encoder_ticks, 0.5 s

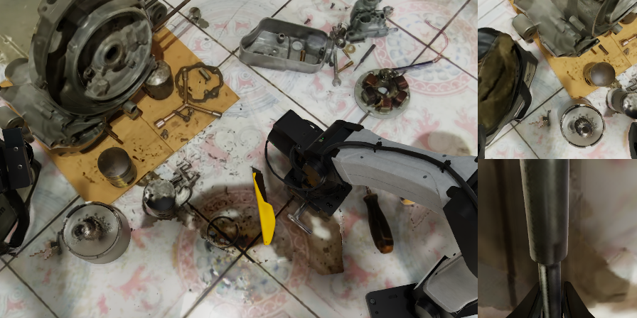R joints 34 98 53 -46 0 84, 221 -128 15, -2 -1 -100, -76 -65 2, 15. L joints 13 76 97 -84 6 12, 273 323 314, 47 0 -88, -1 -100 0, 98. Camera 26 49 862, 33 -6 -94, -18 -98 0
2439,3164,2652,1523,2046,3005,15,2196,2914,3156,1097,2120,2183,98

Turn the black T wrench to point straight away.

2441,3116,2718,1411,2044,2934,0,2196,2914,3156,1097,2120,2183,98
